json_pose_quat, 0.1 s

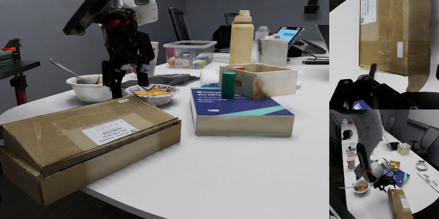R 461 -124 72, 16 -55 -82, -62 59 -52, 88. Camera 505 -665 210, 4 95 -30, 100 -4 0
{"arm": {"position": [0.461, -0.124, 0.072], "rotation": [0.024, 0.338, -0.892, 0.299], "gripper": 0.088}}

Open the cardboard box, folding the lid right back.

{"arm": {"position": [0.480, -0.120, 0.046], "rotation": [0.015, 0.341, -0.896, 0.283]}}
